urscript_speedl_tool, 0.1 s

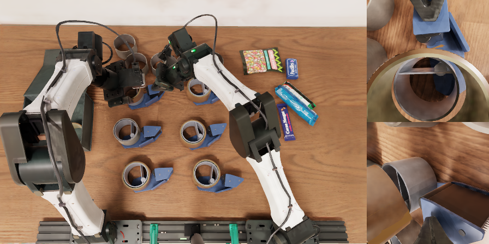R -91 713 376, -71 70 -7, 70 72 3, 0. L -173 689 358, 36 91 23, 16 18 -97, 86. Camera 777, 1 94 33, 100 -1 0

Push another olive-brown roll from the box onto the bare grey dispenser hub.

speedl(in_tool([0.000, 0.000, 0.000, 0.00, 0.00, 0.00]), a=5) # right
rq_move(255) # right
speedl(in_tool([0.004, 0.000, 0.000, 0.00, 0.00, 0.00]), a=5) # left
rq_move(71) # left
